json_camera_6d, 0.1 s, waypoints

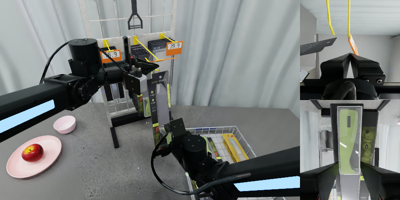R 62 125 575, -35 -33 88, -93 24 -28, 41. L 14 -98 449, 93 -21 29, 0 -81 -58, 0. Camera 709, -1 -80 -60
{"right": {"position": [0.062, 0.125, 0.575], "rotation": [0.121, 0.912, 0.391, -0.930, 0.242, -0.276], "gripper": 0.041}, "left": {"position": [0.014, -0.098, 0.449], "rotation": [-0.360, -0.545, 0.757, -0.002, -0.811, -0.585], "gripper": 0.000}}

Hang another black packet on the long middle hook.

{"right": {"position": [0.064, 0.114, 0.571], "rotation": [0.102, 0.900, 0.425, -0.935, 0.233, -0.268], "gripper": 0.000}, "left": {"position": [0.014, -0.098, 0.449], "rotation": [-0.361, -0.545, 0.757, -0.002, -0.811, -0.585], "gripper": 0.000}}
